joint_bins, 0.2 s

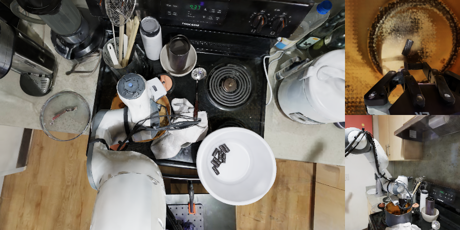R joints 4 26 2 -122 0 148 21, 571 69 39, -1 2 -100, 27 96 1, 35. Camera 446 -33 861, 11 -1 -99, -3 -100 1

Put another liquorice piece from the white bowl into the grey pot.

128 130 128 128 128 130 128 1
